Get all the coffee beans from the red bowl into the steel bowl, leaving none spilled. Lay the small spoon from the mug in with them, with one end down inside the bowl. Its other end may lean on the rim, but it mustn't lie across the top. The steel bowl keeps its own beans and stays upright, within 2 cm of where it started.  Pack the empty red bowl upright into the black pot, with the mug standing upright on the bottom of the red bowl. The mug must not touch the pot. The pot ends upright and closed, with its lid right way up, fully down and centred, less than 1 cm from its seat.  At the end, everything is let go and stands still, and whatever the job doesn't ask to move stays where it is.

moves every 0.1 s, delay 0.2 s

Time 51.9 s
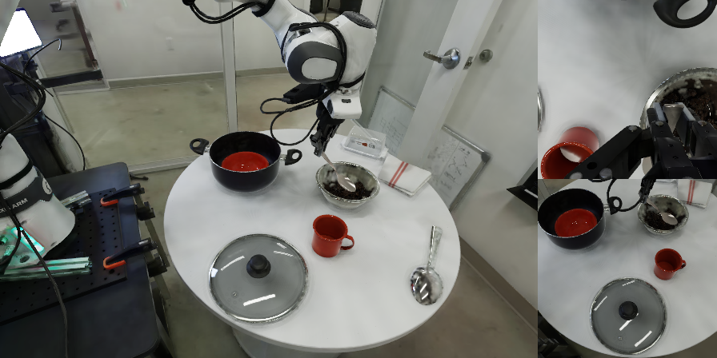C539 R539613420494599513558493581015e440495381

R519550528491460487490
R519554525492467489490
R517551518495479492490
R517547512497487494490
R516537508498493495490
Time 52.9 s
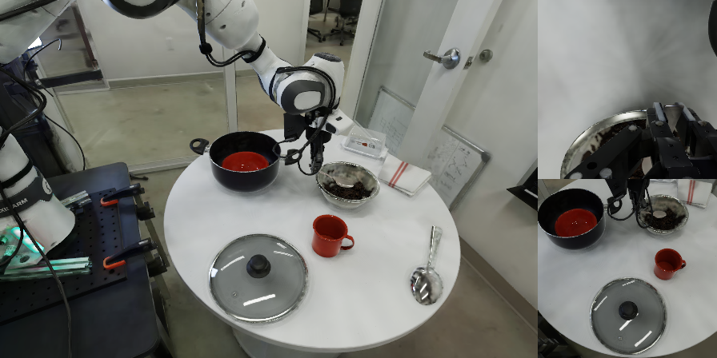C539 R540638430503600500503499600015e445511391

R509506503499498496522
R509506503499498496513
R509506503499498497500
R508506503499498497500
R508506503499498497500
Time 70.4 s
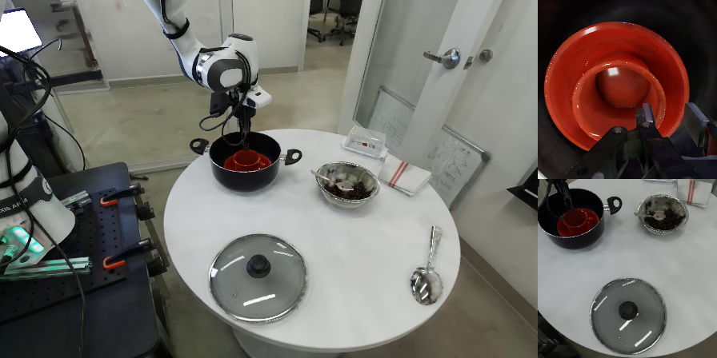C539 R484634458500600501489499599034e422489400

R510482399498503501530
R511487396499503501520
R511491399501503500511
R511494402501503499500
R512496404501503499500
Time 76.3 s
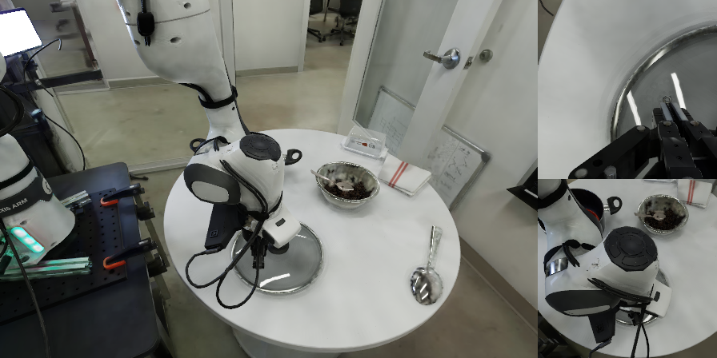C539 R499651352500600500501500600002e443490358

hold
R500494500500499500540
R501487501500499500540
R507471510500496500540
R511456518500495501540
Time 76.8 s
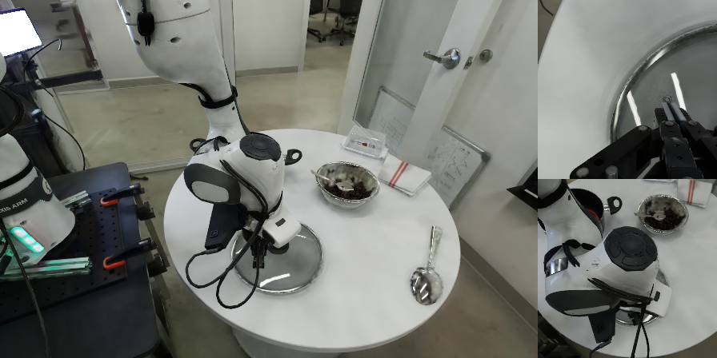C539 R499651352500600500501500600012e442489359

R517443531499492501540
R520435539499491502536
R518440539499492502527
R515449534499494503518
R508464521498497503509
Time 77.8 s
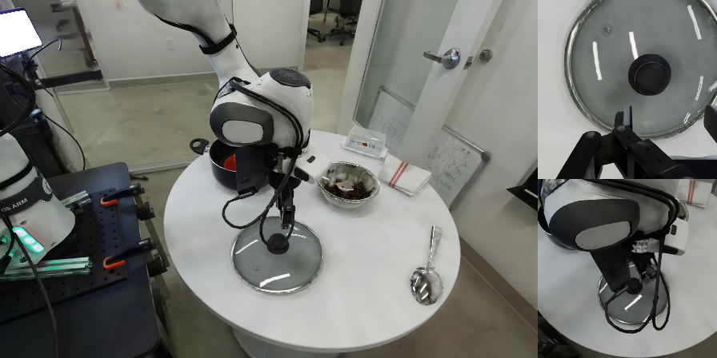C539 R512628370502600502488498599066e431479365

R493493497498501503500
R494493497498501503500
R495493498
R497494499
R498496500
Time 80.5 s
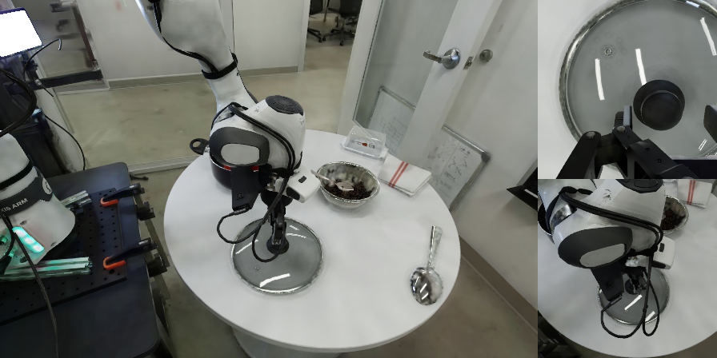C539 R507643369498600498488502599066e438487368

R513518502
R512511503
R511507502
R509506502
R508506502
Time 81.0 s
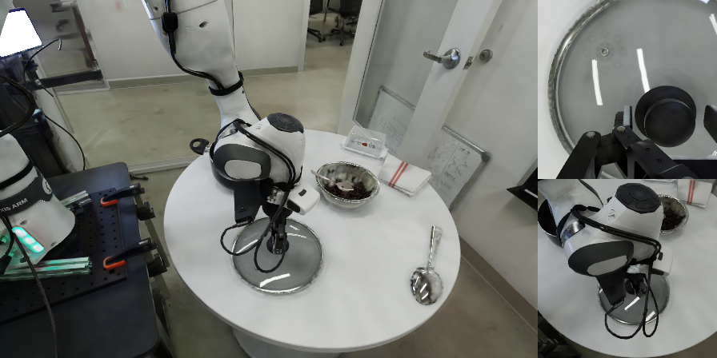C539 R509650369498600498488502599066e443493368

R507507502
R507507501502500499460
R505506500501500499460
R503504500500500499460
R501501501500500500460
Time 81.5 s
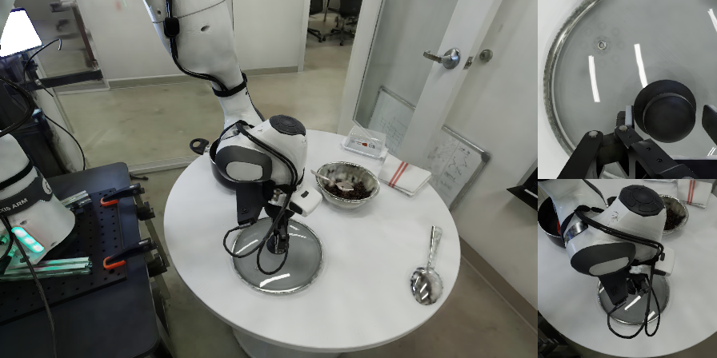C539 R510651369499600500489500599059e444493368

R500500501500499500460
R500500501500500500460
R500493501500500500460
R500486501
R499470501
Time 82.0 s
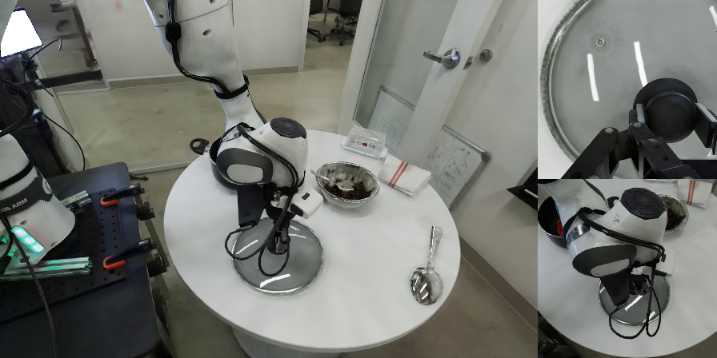C539 R511651369499600500488500599045e444494367

R499455501
R496430509500497500490
R491410517499495501490
R479403537499489501490
R468404554499484501490
R458419570499482501490
R452434577498481501490
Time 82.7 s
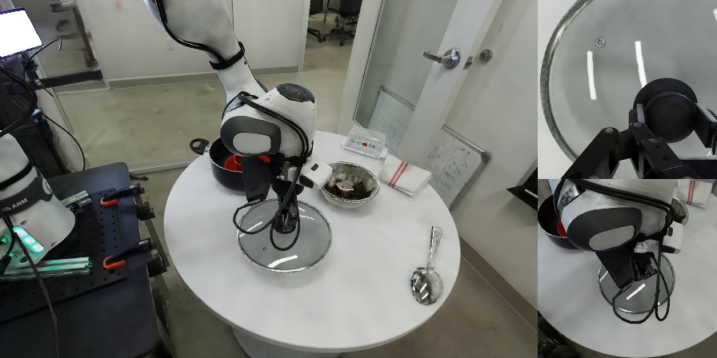C539 R514633377501600501481499598045e436484369

R451451580498480501490
R452462581497480501490
R456472580497480501490
R459477580497480500490
R464482579497481500490
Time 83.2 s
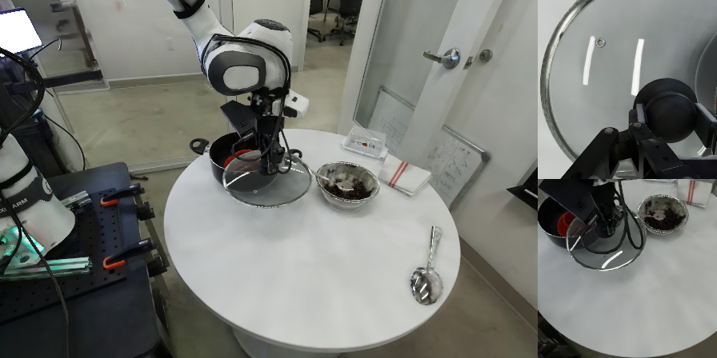C539 R501616410500600502455498589045e421474375

R469485579497482500490
R476491571497486500490
R482497564497490499490
R490502547496494499490
R495505534496497499490
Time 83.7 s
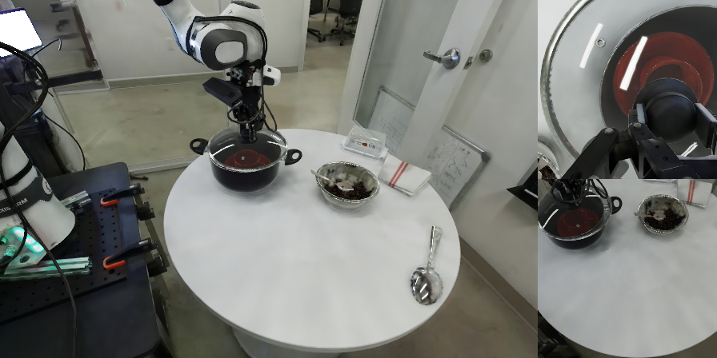C539 R486614442498600503434497575045e417474383

R501507517496500499490
R504509506496501499490
R506509499496501498490
R506509497497501498490
R507507498497501497490
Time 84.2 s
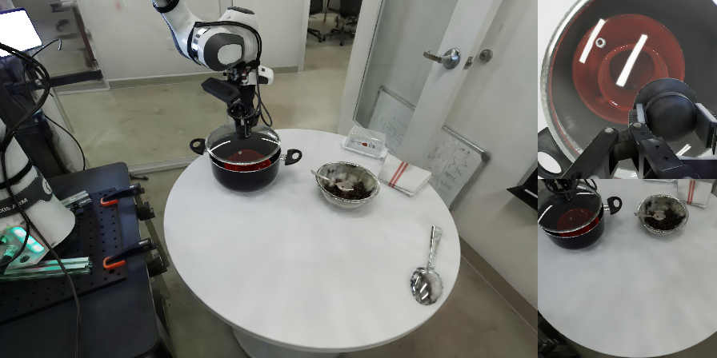C539 R482620454497600502431497572045e419479390

R507506498498501497490
R507500499498502497490
R508495499498502497490
R508491499498502497490
R507491498498501497490
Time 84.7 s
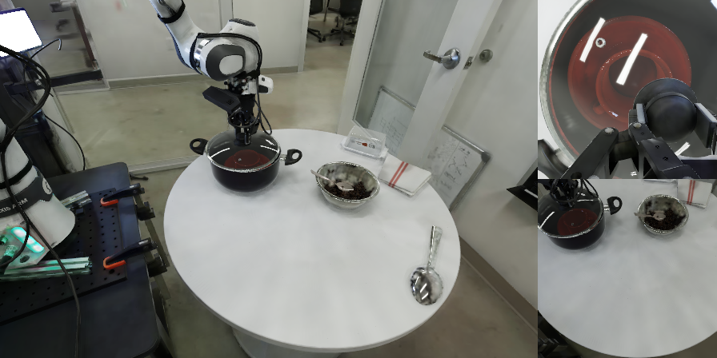C539 R482625454497600501431497572045e421483392

R506491497498501497490
R506491497498501497490
R505491497498501497490
R504492498
R500493498
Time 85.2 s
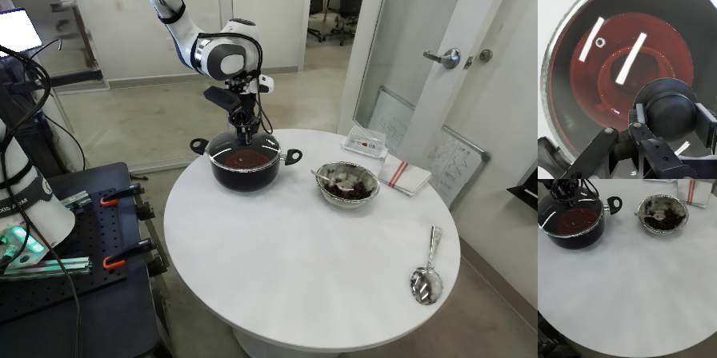C539 R484625454498600501431498573045e422483392

R497494499
R496495499
R496497498
R496499496
R496500495
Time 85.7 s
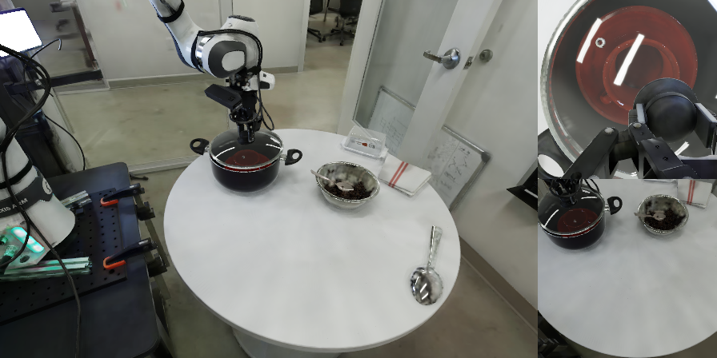C539 R485623455500600500432500573045e421482392

R496500495
R497500497
R498500498
hold
hold
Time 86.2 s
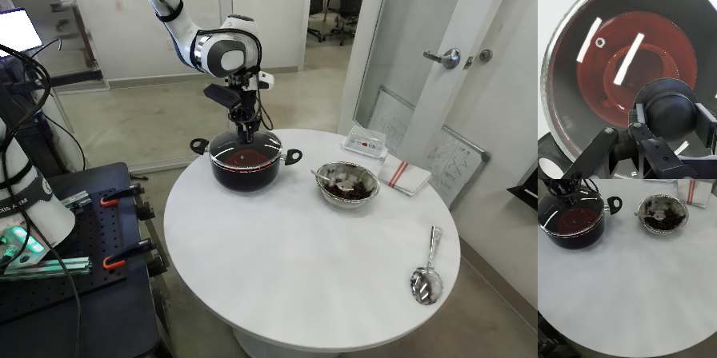C539 R484623454500600499432500573045e420482392

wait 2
R502500502
R503500503
R503502503
R503504503
R503506503
R503509503
R503511503
R503513503
R503512503
R503511503
R504510504501500500521
R504509504501500500521
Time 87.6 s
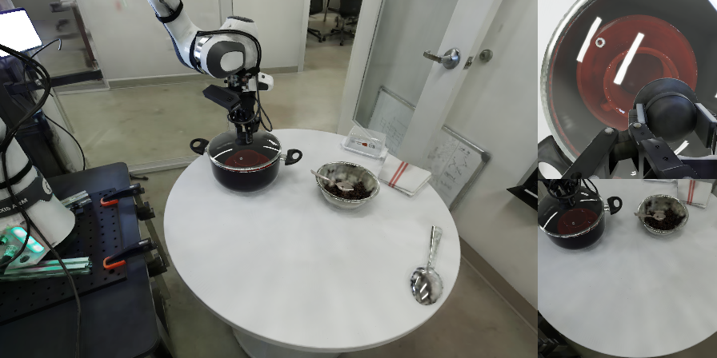C539 R483624453499600499432500573045e420482392

R504509505501500500521
R504509504501500500514
R504509504501500500506
R503510504
R503501503
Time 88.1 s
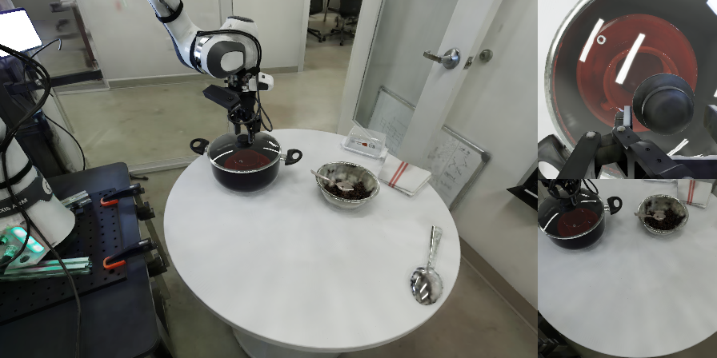C539 R484624453499600499432500573066e421482392

R502491503
R502466502
R500443501
R497430498
R494424495
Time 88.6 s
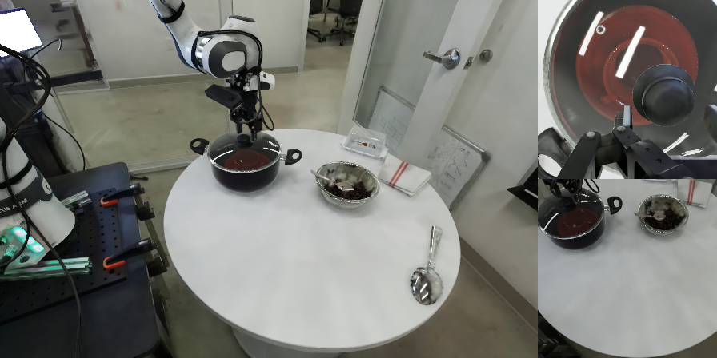C539 R486622455501600500432500573066e420482392

R491438493
R490454492
R489475493
R489489493
R489496493
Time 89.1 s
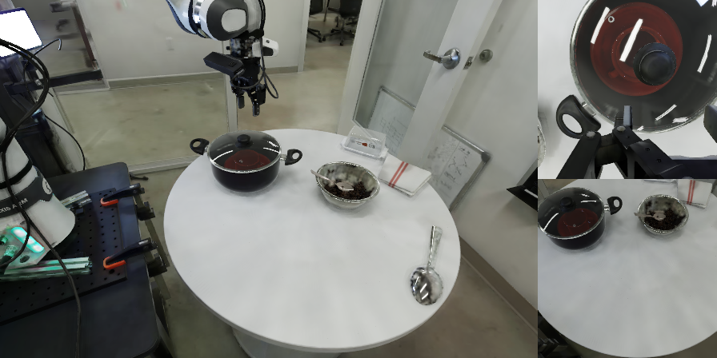C539 R487601456502600501432501573066e414474385

R489497493
R490497494
R491497495
R492496496
R494496497
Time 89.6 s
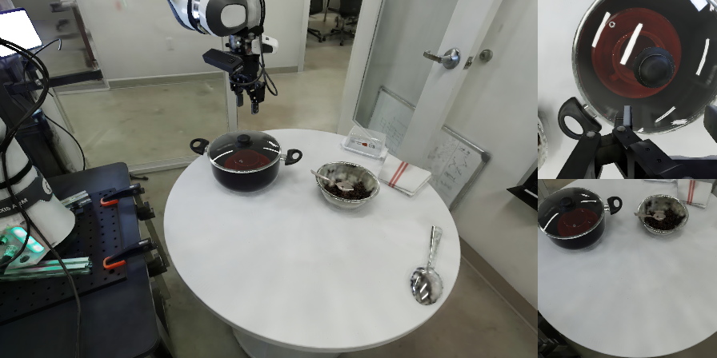C539 R486600455500600499432501573066e413473384

R497497498
R499498499
hold
hold
hold
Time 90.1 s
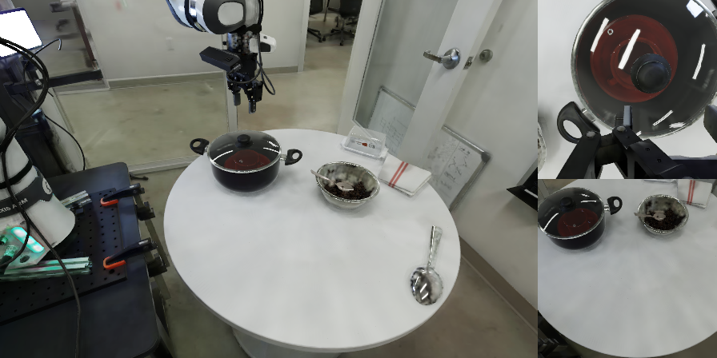C539 R484599454499600500432500573066e412472383

R501501501
R501501501
R501501501
R501501501
R501501501
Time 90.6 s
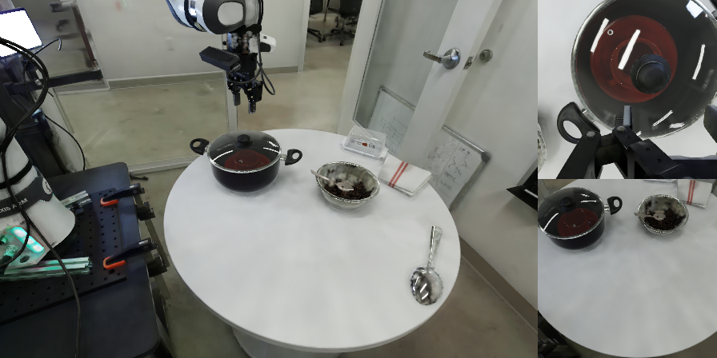C539 R484599454499600500432500573066e411472383

R501501501
R501501501
R501501501
R501501501
R501501501
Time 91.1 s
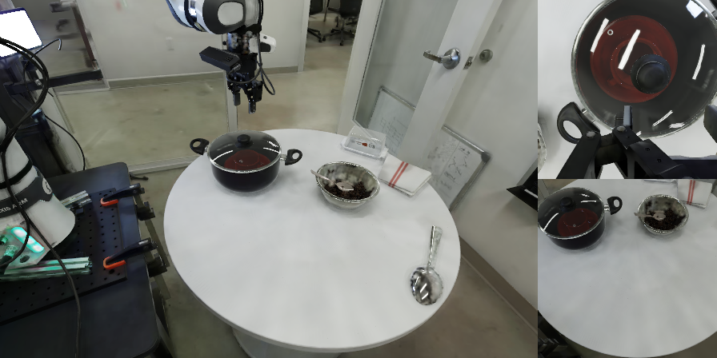C539 R484599454499600500432500573066e411472383

R501501501
R501501501
R501501501
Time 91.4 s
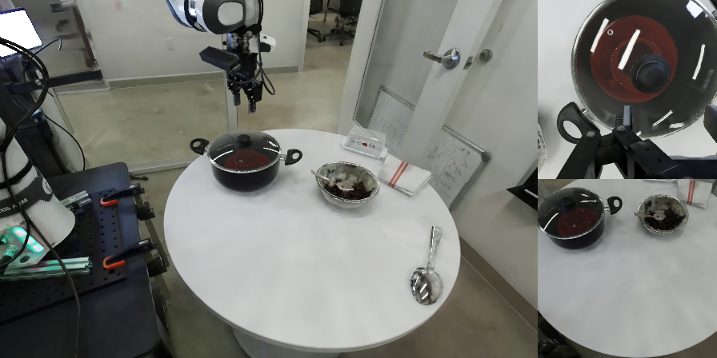C539 R484599454499600500432500573066e411472383

R501501501
R501501501
R501501501
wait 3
R501500501
R502500501
R501500501
done
